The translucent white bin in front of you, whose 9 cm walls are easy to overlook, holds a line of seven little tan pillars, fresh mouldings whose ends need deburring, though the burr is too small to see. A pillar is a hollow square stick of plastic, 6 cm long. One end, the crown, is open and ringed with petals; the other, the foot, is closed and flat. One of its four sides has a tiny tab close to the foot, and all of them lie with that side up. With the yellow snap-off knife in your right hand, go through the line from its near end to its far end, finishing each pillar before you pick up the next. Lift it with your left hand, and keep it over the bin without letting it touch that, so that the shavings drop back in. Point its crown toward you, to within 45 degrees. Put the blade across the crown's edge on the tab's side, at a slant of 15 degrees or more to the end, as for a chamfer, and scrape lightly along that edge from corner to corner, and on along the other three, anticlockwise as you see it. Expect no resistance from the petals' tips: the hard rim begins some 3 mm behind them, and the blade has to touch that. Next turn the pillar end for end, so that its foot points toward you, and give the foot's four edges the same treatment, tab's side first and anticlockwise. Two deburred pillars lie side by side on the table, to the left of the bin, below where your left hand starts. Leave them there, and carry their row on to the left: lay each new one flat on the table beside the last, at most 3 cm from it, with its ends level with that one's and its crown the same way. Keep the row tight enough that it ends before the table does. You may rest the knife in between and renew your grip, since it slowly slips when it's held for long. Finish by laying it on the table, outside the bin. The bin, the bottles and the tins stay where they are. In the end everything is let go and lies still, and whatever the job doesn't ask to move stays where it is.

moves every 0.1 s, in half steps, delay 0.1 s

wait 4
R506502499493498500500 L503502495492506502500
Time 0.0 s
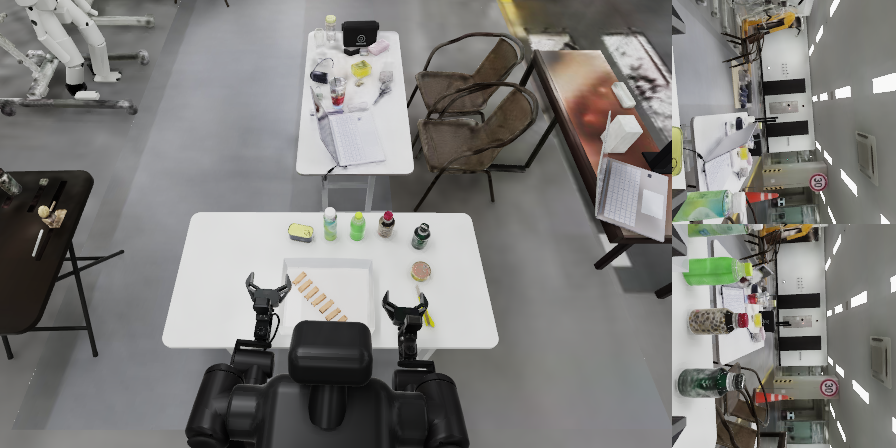C557 R562802384503496600600504497107e561781247 L448793396503489599600507497107e439784257

R511506497485496498500 L507504488485512505500
R517504496479494496500e567488483 L508502484479518508500e424486478
R518506497476492497500e587484486 L507504485475522510500e400482487
R509502496475488494500 L512498484474526512500
R510504495475490494500 L515500483472526511500
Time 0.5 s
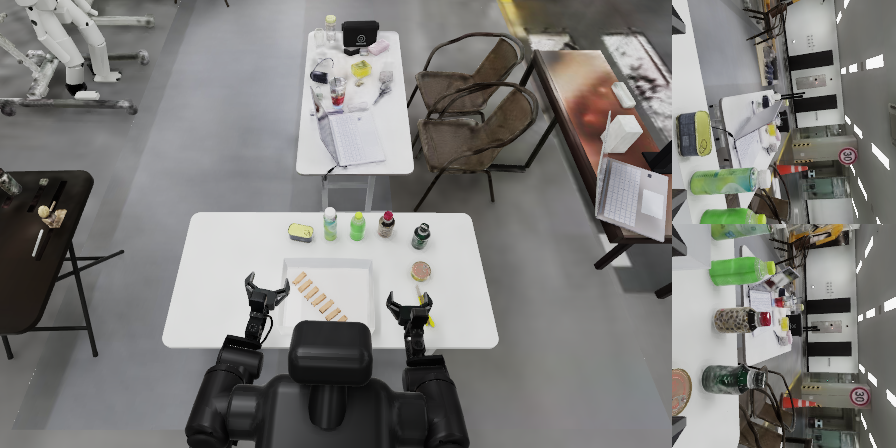C557 R565805384498516599600503502107e572778246 L451795393520510597597511479107e426781255

R517500496475492494500e569482503 L508498484474524512500e424478512
R518502497475492494500e571482511 L507498485475522513500e423478521
R513500498475490494500 L508498486475524513500
R516498501474492496500 L507496488475524510500
R518494502477492495500 L504494490475522510500
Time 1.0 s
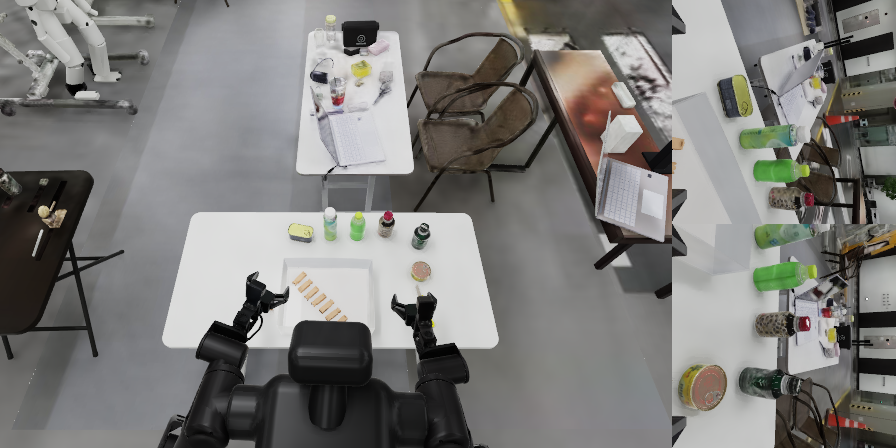C557 R568808382492540591600501509107e584775248 L454797388538537585589511455107e410776260

R520494503478492493500 L505494492475522510500
R518496502477492495500 L506494490475524510500
R517494506477492495500 L505494492476522511500
R514492508488496497500 L501492498489512507500
R514490508489496498500 L507492497487514506500
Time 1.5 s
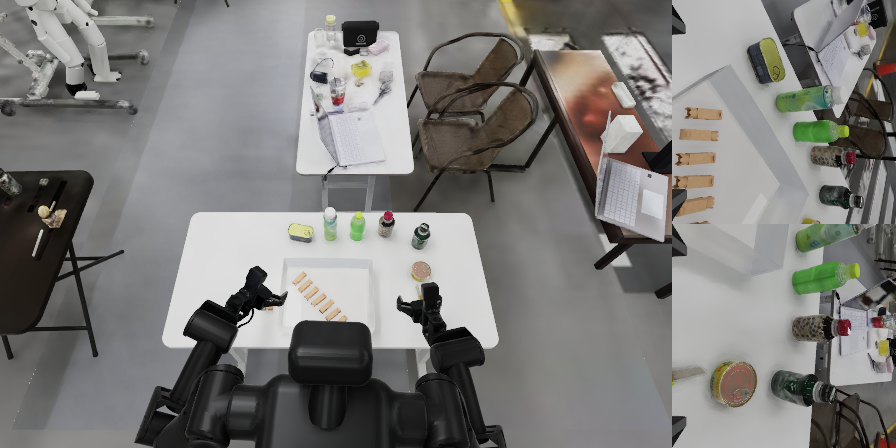C557 R572808382488557581599500515107e591775256 L455797386548556568579507439107e400772272

R512502500480494497500 L510502487477520507500
R513492506488496497500 L504496498486514508500
R512490507490496496500 L502498497489512507500
R513500501485496498500 L506504490484514507500
R513496506492498497500 L501500498491508504500
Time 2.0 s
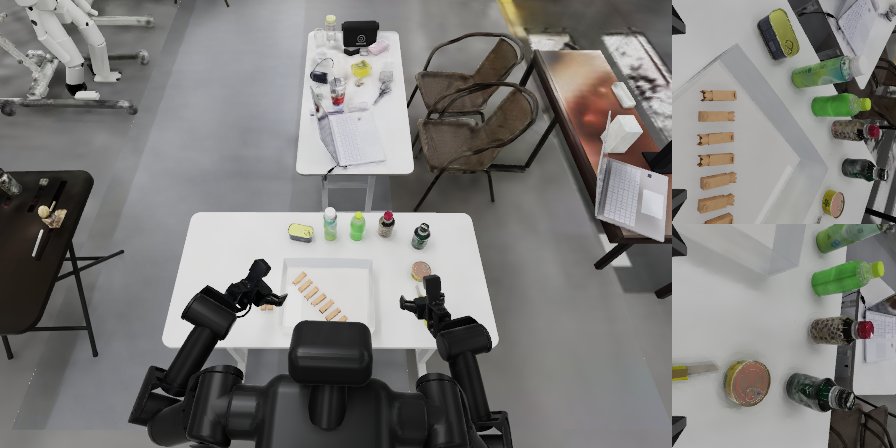C557 R573810380485570570598501519107e594774262 L456798383552569550569500428107e396769282

R506492509
hold
hold
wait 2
Le479478508
Le458458514
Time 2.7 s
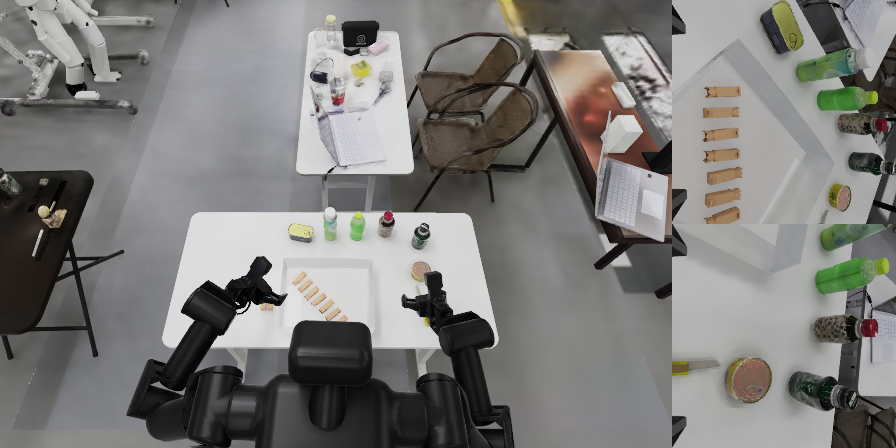C557 R574809381486570570598501519107e595774265 L457798382553569549568499427107e393765285

L493500503e452446517
Le453442518
L493500503e451434521
L491500504e450426523
L491500504e451420526
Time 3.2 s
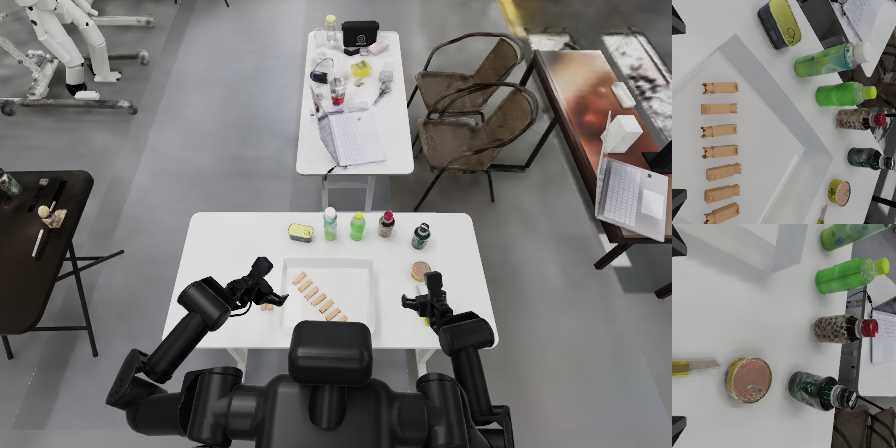C557 R574809381486570570598501519107e595774265 L458798382554569548567500426107e384754289

L489502503e454414528
L487502502e459410528
L486502500e463408529
L485502502499494502500e469408530
L481502504499494502500e474406531
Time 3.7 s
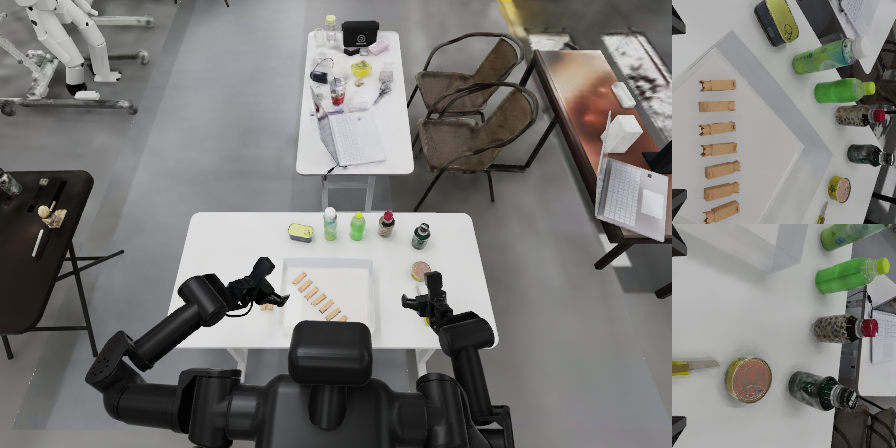C557 R574809381486570570598501519107e595774265 L459798382554569548566500425107e377740294

L479500503498492499500e478402531
L477502502498492499500e481396535
L472502504498490499500e481386538
L464502506497488501500e485374540
L458502507497486501500e484382533
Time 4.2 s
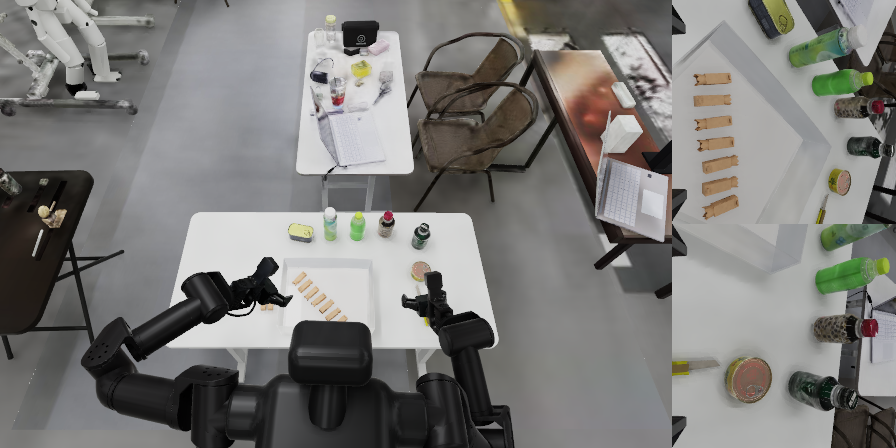C557 R574809381486570570598501519107e595774265 L463797382556569546563500422107e376733300

L451504507497484501500e484390525
L445504508497482501500e484398518
L442504511497480501500e485406512
L437504510498478499500e485414505
L435504514498478499500e486422500
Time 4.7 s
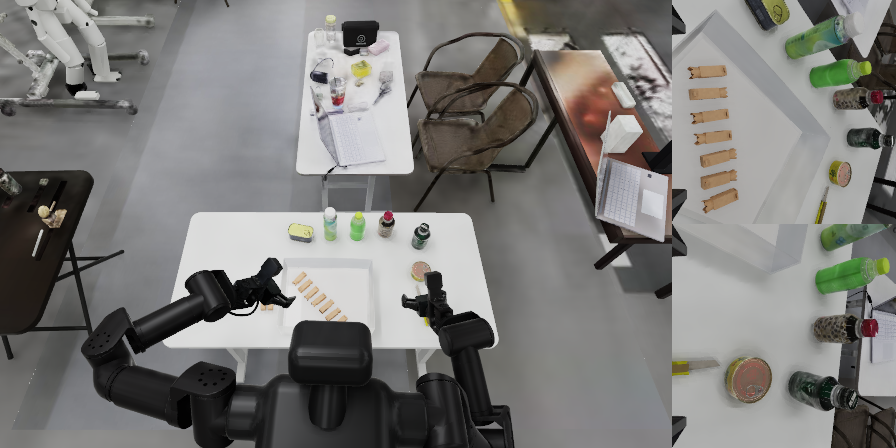C557 R574809381486570570598501519107e595774265 L465797381557569544561501420107e376728303

L432504514498476499500e484432495
L432504514498476499500e485440490
L450502509498484499500e490454494
L454500509498484499500
L456500510498484499500
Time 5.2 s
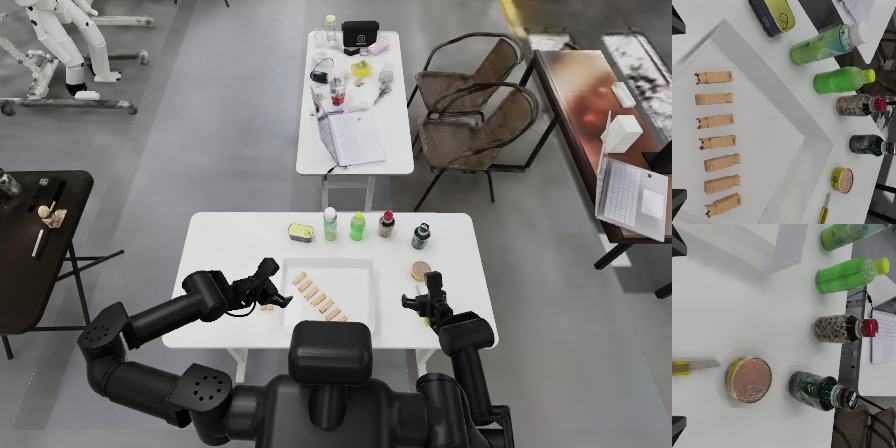C557 R574809381486570570598501519107e595774265 L461798382555570546563501423107e375722304

L464502508499484497500
L468504506499486497500
L469504504498486496500
L467504503498488496500
L467504503498488496500
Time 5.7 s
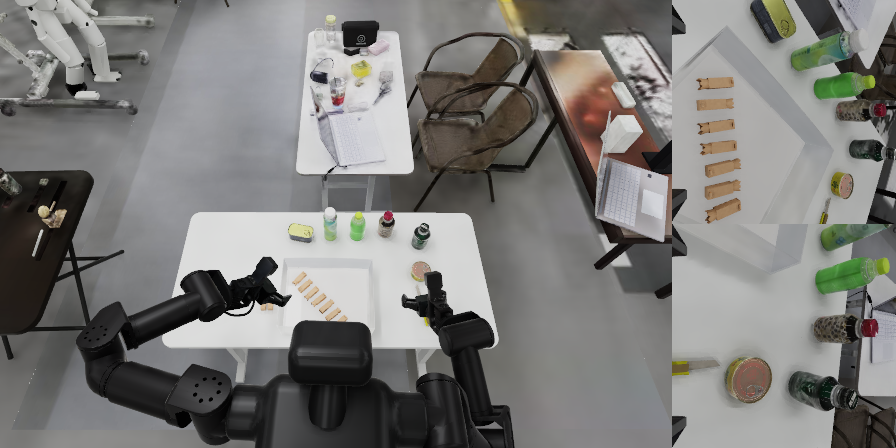C557 R574809381486570570598501519107e595774265 L459797383554569548566501424107e375721304

L477508500497492501500e498484496
L489508495497494501500e499488502
L494504499
L497504498
L497504498
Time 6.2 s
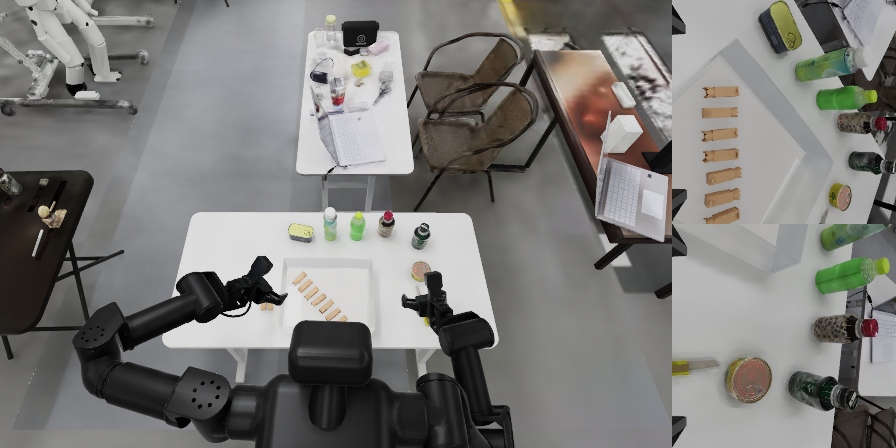C557 R574809381486570570598501519107e595774265 L457797383553569549568500427107e374719303

L497504498
hold
hold
Re526482500
Re551466501
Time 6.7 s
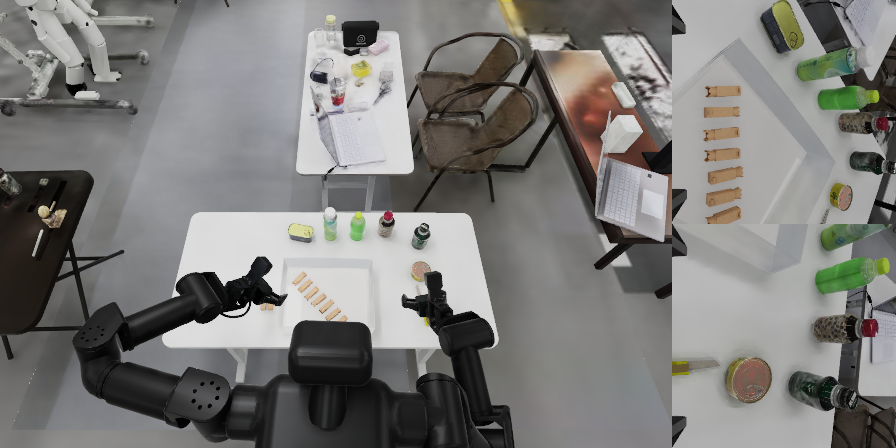C557 R573809382485569571598501519107e598772265 L457798383552570549568500427107e374719303

R507502497e560456502
R502504497e561452505
R506504499e565444510
R507504497e568436512
R508502495e568430516
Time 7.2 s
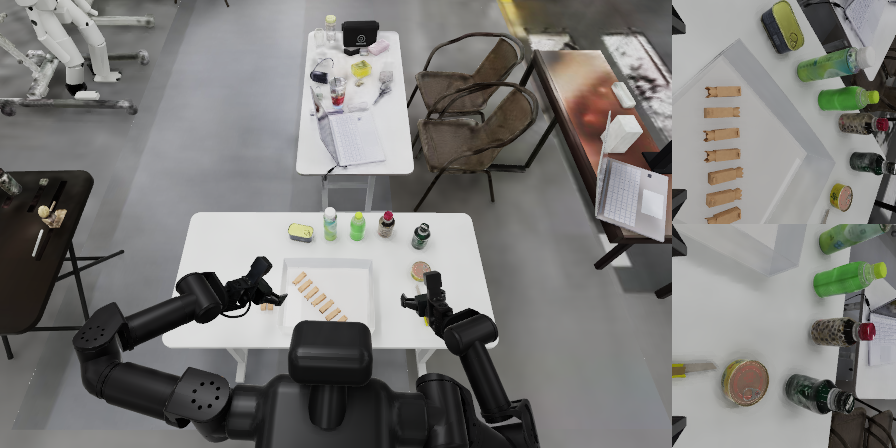C557 R573809382485569571598501520107e609763267 L457798383552570549568500427107e374719303

R508504495e566426520
R508504498e562422525
R510502499e559420530
R513502498e554418531
R514502497e549416535
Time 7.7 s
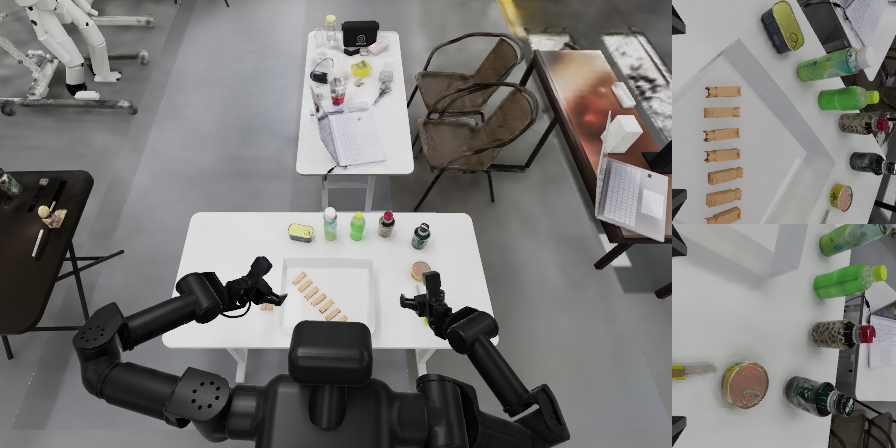C557 R572809382484569571598501521107e620750272 L457798383552570549568500427107e374719303

R514502497e545414537
R517502496e540412541
R518502497e534412544
R523502498e528412546
R524502499500506500500e524412548
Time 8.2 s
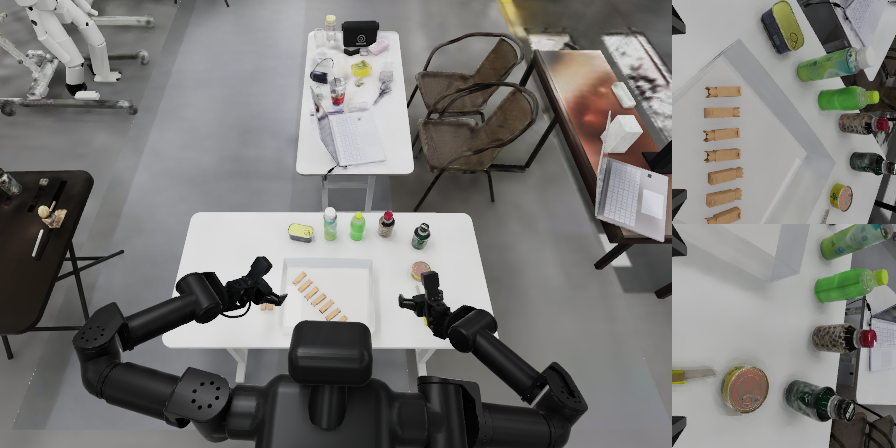C557 R571809382483569570598501522107e626738279 L457798383552570549568500427107e374719303

R525502497498506499500e520408550
R534502495498508499500e520402555
R541502495498510499500e518392558
R549502493498512499500e517382563
R556504493499514497500e516388554
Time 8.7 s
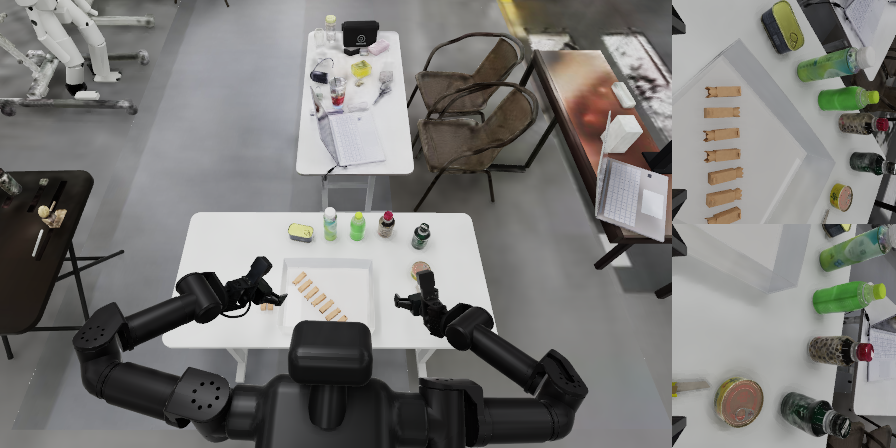C557 R566809382480569570597502526107e627733285 L457798383552570549568500427107e374719303

R562504491499516497500e515394547
R567504490499518497500e515400540
R572504491499518497500e514406535
R576504491499520497500e514412527
R579504490498520499500e513418520
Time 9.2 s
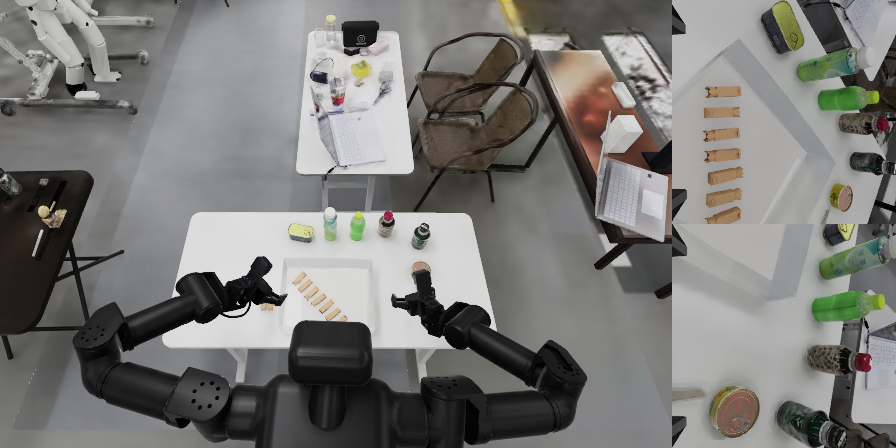C557 R564808383478569569596501528107e628729289 L457798383552570549568500427107e374719303

R581504491498522499500e512424515
R564504492499516497500e509436515
R548500495499512497500e507448516
R540500497499510497500e506456513
R537498497501508498500e504464509
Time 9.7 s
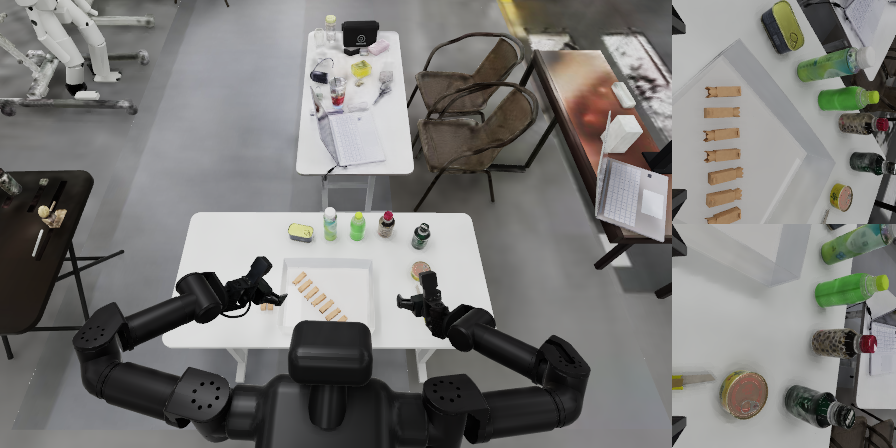C557 R570809382483569570597501523107e629724290 L457798383552570549568500427107e374719303

R534498498500508500500
R530500497500508500500
R524502496500506500500
R519506493
R518506494497506501500e501486503
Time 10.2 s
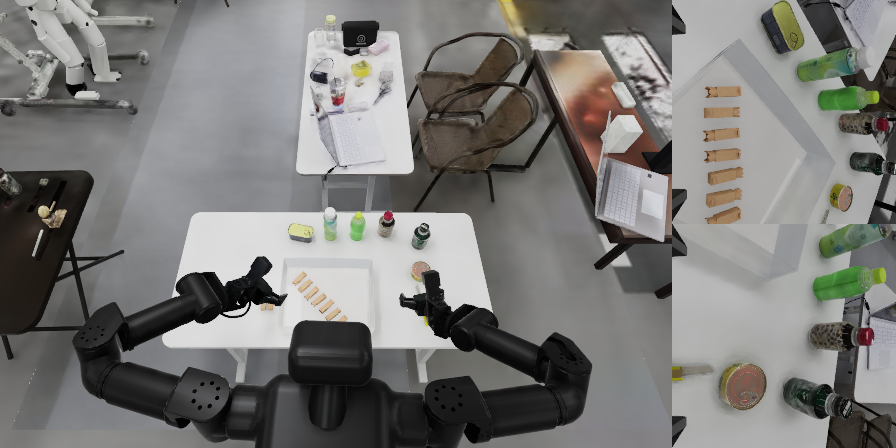C557 R572808382484569571598500522107e629721291 L457798383552570549568500427107e374719303

R516506493497506501500e501486503
R515500498
R512502496
R509504494
R505504496
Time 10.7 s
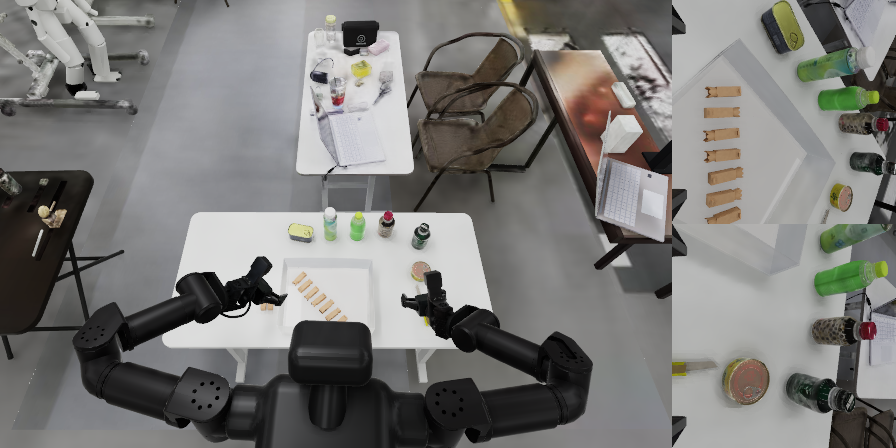C557 R574809381485570570598501520107e629720291 L457798383552570549568500427107e374719303

hold
hold
hold
hold
R508512505491500499500 L504502493494500506500
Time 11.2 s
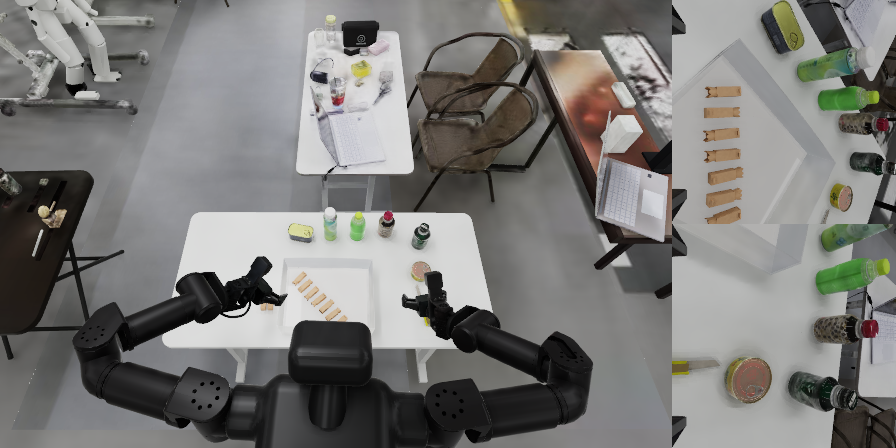C557 R574809381485570570598501520107e629720292 L457798383552570549568500427107e374719304

R514524511482502496500 L506502487487500513500
R516524519475500494500 L514498485483502520500
R514522523471500494500 L515496488481502523500
R516520527470500495500 L515494491478504524500
R512518526470500495500 L511496493478502524500
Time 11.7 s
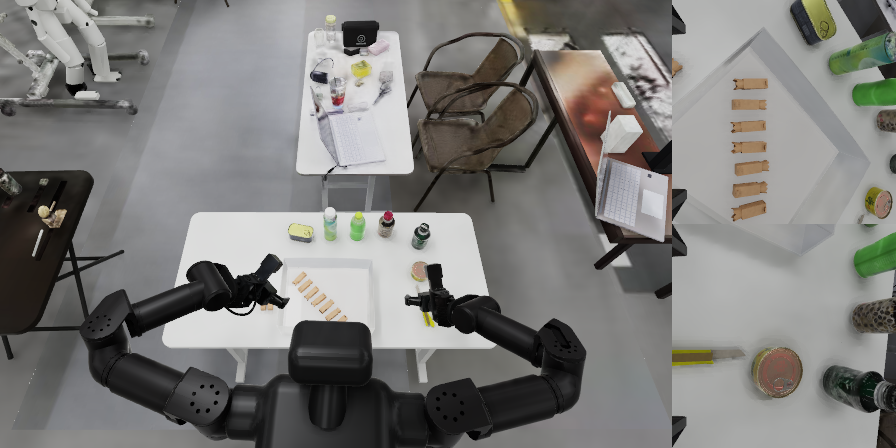C557 R579817383489586550598502518107e626719300 L458800378538586535569499427107e379717313

R514516523469500493500 L511496493480502525500
R510512522471500494500 L511498490480502525500
R503504518483500497500 L508496498489502514500
R502504515483500497500 L508498498489502514500
R505510508474500496500 L504502490484500518500
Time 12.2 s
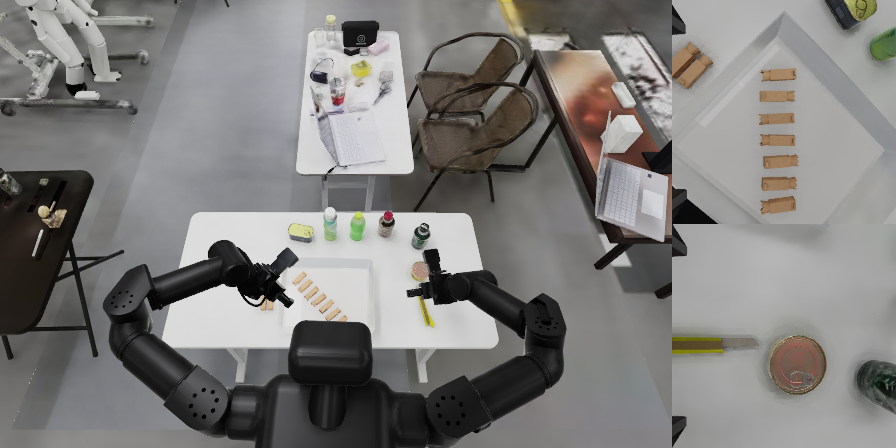C557 R582821385494596528599501516107e619719314 L459800375521596520569499428107e388714327

R502506513482500496500 L509500494486502515500
R503508511480500495500 L504500493485500517500
R505512503473500495500 L505502489482500522500
R501506510482500496500 L506502494488502516500
R501504510486500496500 L503502495490502513500
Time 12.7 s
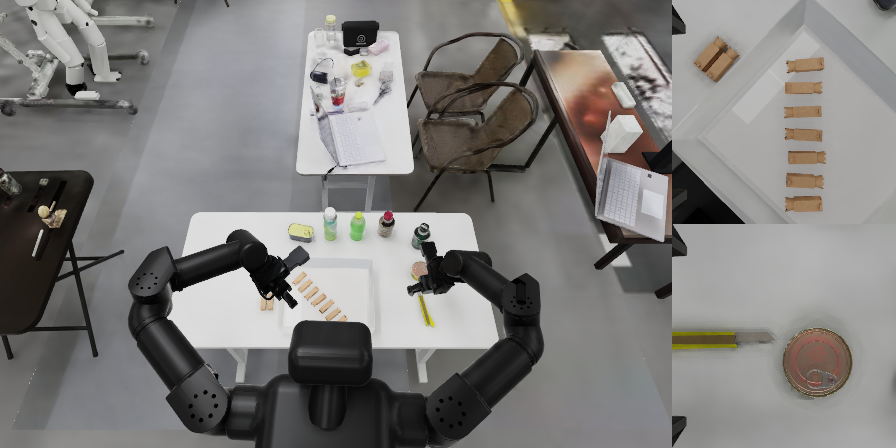C557 R583823387498600509599501515107e610719325 L461800373507600506569500427107e398712336

R505508503480500497500 L501502491486500515500
R501506506488500497500 L503502495491500511500
R499502506
hold
hold
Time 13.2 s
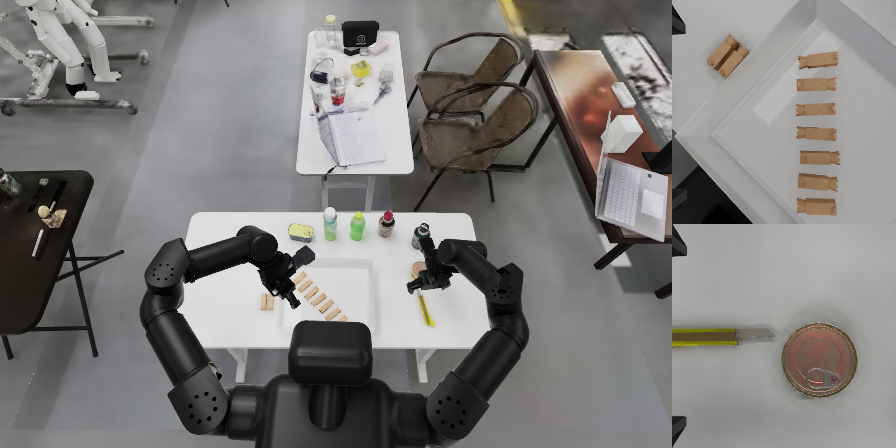C557 R584824388500600501599500515107e604719331 L461801372500600500569500428107e405710340

hold
R500506496499498502460 L521500497498502499460
R501510494499498502460 L541500495497500498460
R503512492498500499460 L560502495498500496460
R503512492498500499462 L567506495498500496460
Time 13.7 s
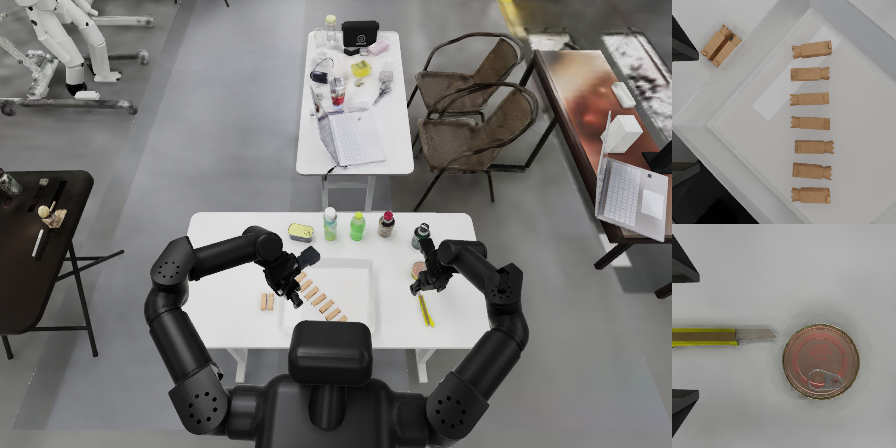C557 R584825387499600500599501516067e604720331 L468800371502600499569498428066e409711343

R501510494500500500475 L559506492497500498467
R500510496500500500486 L557510491497500498479
R503510495 L565514491497500498493
R505510496 L560514490497500498500
R502510497 L559520492497500498500
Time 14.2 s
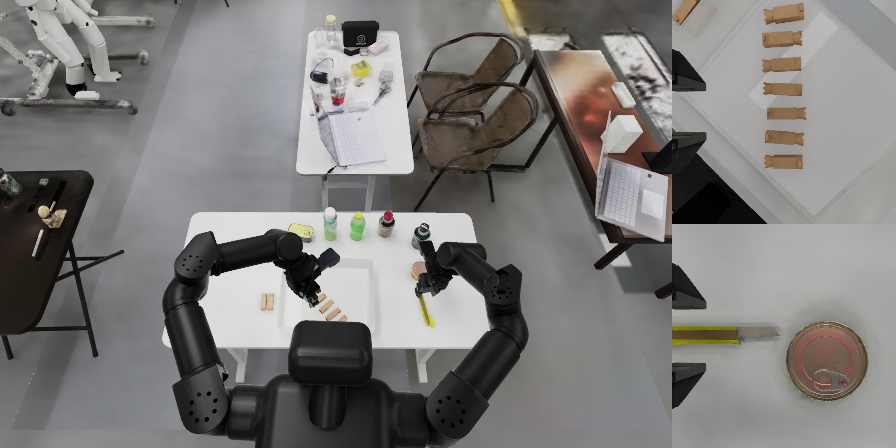C557 R585827386500600500599500516043e604721330 L484803369504600496569494428034e420712347

R500512496 L564526492498500496500
R499512497 L558524489496500495500
R499512497 L554532489495500497500
R499514497 L556542490495498497500
R499510497 L540532489
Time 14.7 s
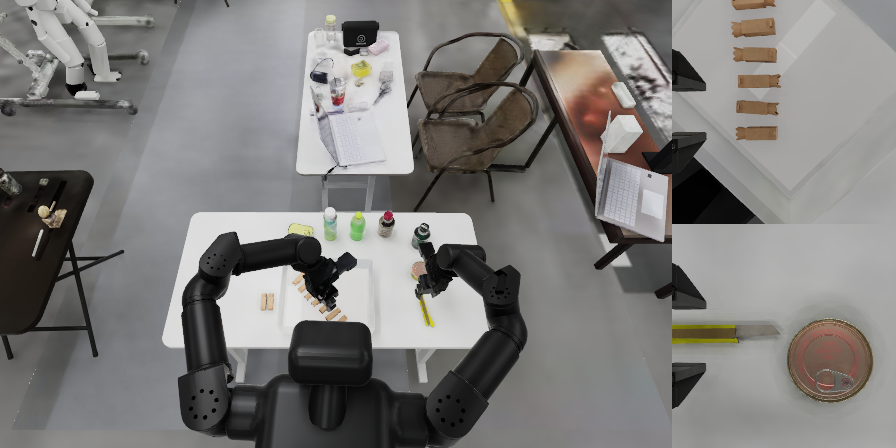C557 R585829386500600500599500516043e603722331 L499810367507599493569490428034e431717350

R499512497 L526536493497500498500
R498514499 L528544496496500495500
R499516497 L528550489494500494500
R499516497 L520548491496498495500
R499516497 L514542492495498497500
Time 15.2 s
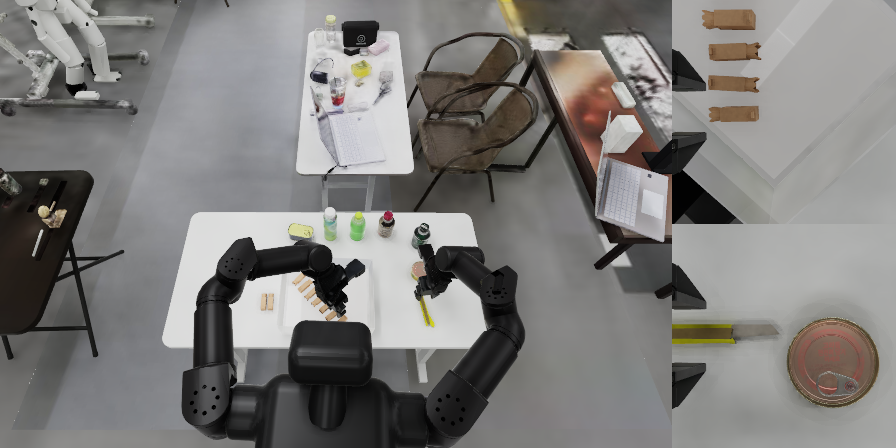C557 R585832386500600500599500516043e602723331 L505820366510599490569485429034e438724350

R499516497 L510538492495500497500
R498516499 L506534494496500495500
R498516499 L504530493496500495500e503532492
R499510497 L503518495e501526494
R499510497 L506514494495498497500
